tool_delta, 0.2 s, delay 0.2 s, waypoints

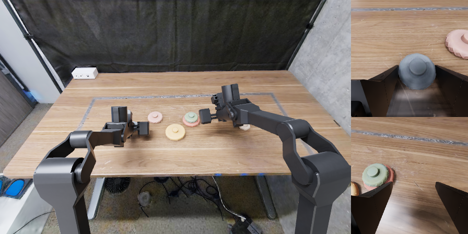R 176 546 538, -15 71 69, 98 1 20, 76. L -216 607 517, -2 65 76, 100 1 2, 58. Camera 622, -1 72 69, 100 1 0

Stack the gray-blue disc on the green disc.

R457605475484500516497 L523519481500500500490
